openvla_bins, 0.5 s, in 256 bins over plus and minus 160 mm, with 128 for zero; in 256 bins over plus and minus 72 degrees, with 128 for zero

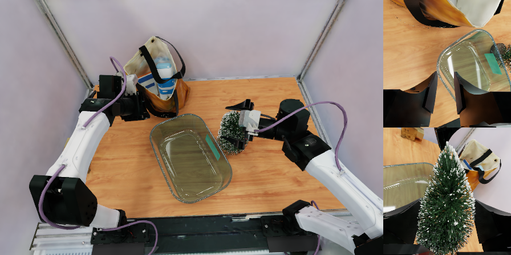R 112 -14 696, -93 -16 32, 17 -98 0, 88. L -180 -48 824, 33 -13 94, 94 -6 -34, 30. Camera 872, -2 -55 -83

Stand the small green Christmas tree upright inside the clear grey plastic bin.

128 129 128 128 128 129 99 128 128 128 128 128 128 88
